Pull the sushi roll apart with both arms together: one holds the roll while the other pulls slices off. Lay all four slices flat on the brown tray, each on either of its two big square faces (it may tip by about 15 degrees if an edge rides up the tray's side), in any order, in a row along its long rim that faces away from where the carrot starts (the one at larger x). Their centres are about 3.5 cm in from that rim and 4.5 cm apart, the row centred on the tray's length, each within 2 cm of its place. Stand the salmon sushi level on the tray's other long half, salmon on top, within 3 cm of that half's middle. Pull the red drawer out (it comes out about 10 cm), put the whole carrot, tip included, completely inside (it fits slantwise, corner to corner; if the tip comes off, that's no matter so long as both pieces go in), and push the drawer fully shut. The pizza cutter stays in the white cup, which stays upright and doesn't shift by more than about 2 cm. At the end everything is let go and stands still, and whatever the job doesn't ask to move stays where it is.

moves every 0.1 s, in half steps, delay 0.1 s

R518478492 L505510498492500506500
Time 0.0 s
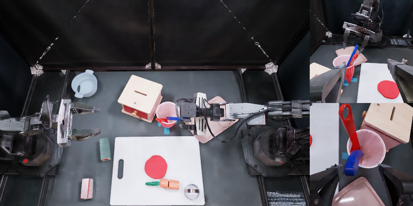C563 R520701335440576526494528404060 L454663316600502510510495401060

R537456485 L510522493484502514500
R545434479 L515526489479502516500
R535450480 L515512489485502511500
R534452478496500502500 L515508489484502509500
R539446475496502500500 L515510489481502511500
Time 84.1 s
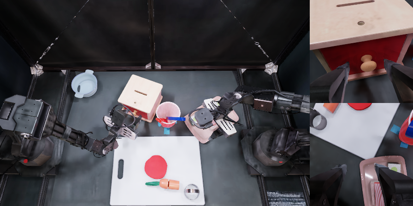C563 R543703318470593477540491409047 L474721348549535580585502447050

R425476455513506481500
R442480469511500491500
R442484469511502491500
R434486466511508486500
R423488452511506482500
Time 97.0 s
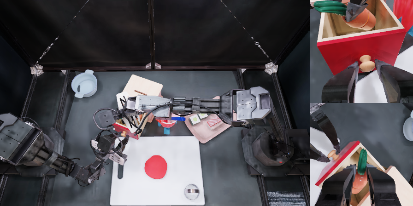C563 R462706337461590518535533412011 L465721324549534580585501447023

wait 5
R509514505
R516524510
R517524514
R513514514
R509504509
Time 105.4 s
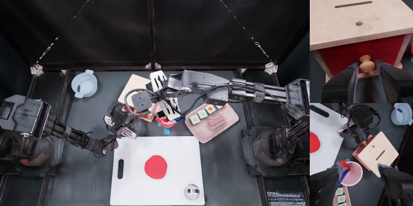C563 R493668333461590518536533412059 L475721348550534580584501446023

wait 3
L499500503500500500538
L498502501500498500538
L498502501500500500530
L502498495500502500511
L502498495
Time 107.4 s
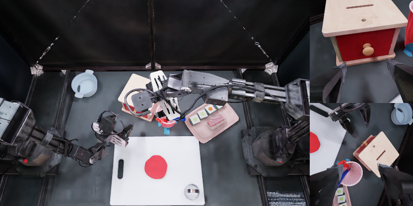C563 R493669333461590518535532412059 L466713338549534580585500448059

L484492483
L486492484
L484492485
L486492484
L490496487
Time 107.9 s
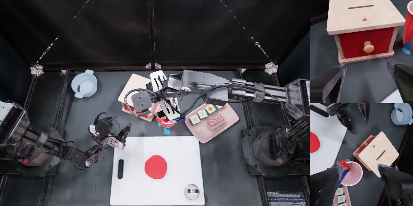C563 R493669333461590518535532412059 L464711335549534580585500448059

L492498493
L493500494
L496500495
L494502496
L496502495
L496500495
hold
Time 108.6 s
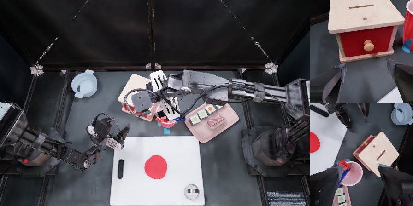C563 R493669333461590518535532412059 L463711334549534580585501447059

hold
hold
hold
hold
hold
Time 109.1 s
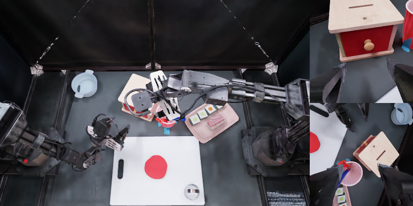C563 R493669333461590518535532412059 L463711334549534580585501447059

hold
hold
hold
hold
hold
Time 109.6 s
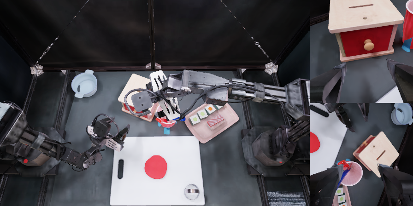C563 R493669333461590518535532412059 L462711334549534580585501447059

hold
hold
hold
hold
hold
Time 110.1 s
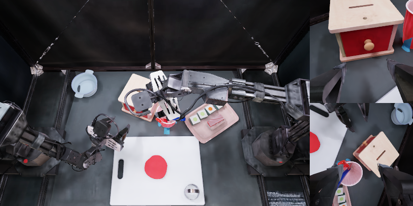C563 R493669333461590518535532412059 L462711334549534580585501447059

done
